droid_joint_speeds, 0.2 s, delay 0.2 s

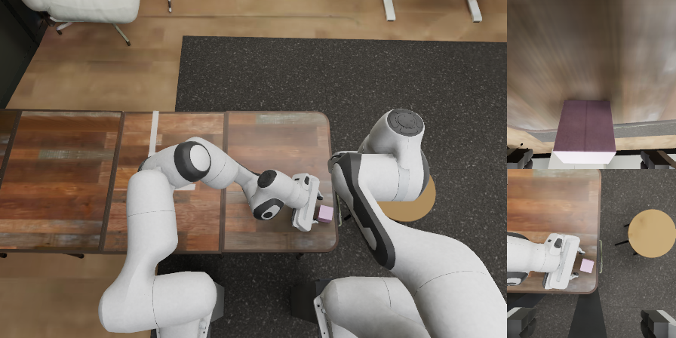R joints -1 -39 1 -159 0 120 44, 325 -251 444, 0 -1 -100, 2 -100 1, 78. L joints 9 82 -40 -116 61 187 -93, 323 -203 61, -18 -71 -68, 97 -24 0, 78. Camera 0 50 1314, 36 -1 -93, 1 -100 1

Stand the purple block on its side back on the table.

[0.00, 0.00, 0.00, 0.00, 0.00, 0.00, 0.00, 0.00, 0.00, 0.00, 0.00, 0.00, 0.00, 0.00, 0.00, 0.00]
